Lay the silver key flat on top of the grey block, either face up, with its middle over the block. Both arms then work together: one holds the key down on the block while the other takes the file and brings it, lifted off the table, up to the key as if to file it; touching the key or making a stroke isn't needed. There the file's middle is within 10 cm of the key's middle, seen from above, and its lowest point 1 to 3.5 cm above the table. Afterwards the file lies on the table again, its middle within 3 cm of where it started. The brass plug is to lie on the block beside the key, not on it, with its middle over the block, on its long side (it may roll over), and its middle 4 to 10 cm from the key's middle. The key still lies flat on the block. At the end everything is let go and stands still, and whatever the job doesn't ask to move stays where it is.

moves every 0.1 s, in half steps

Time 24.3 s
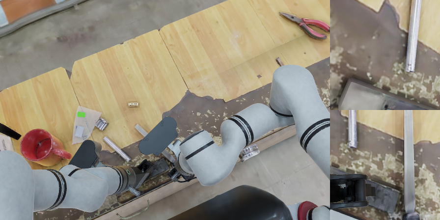C573 R509724278492599507568500574027e559651301 L489725273532594515557468576000e446596253

R501516498
R503516499500504500490
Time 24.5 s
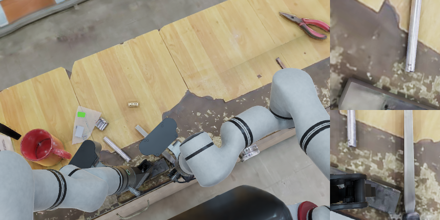C573 R509726278492599507568500573027e559653300 L489725273532594515557468576000e446596253

R500514500
R500514500500504500490
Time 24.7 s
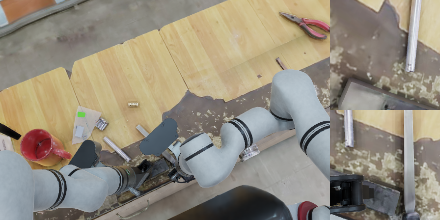C573 R509727278492599507569500572027e559653299 L489725273532594515557468576000e446596253

R500512500
R501506498
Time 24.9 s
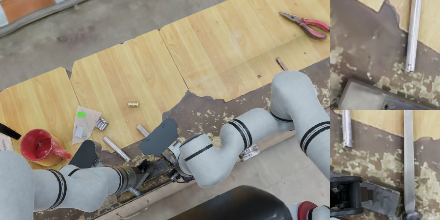C573 R509728278492599507570500571027e560654299 L489725273532594515557468576000e446596253

hold
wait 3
L496470498
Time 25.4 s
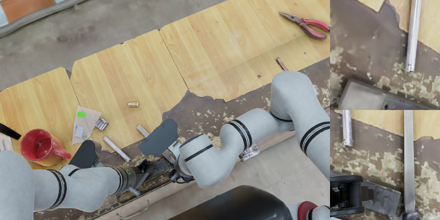C573 R509728278492599507570500571027e560654299 L489725273532594515557468576000e446596253

L495438498
L486410496
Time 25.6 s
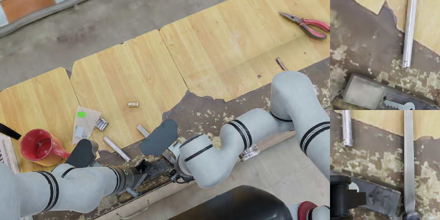C573 R509728278492599507570500571027e560654299 L488719272532594514557469576000e444591250

L474400490
L463398485
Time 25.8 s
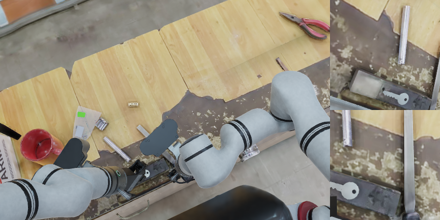C573 R509728278492599507570500571027e560654299 L484707270532594514557469576000e438583240

L461398484
L460400482
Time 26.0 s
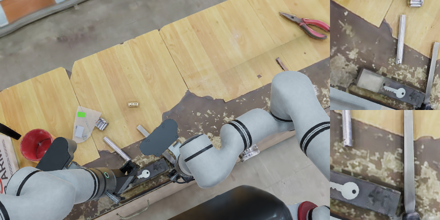C573 R509728278492599507570500571027e560654299 L480697268532594514558469576000e433577230

L458400481
L459402479
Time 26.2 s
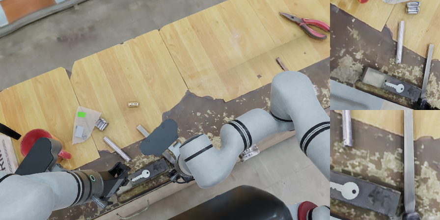C573 R509728278492599507570500571027e559654299 L476687265532594514558469576000e430574219

L460402482
L477440492
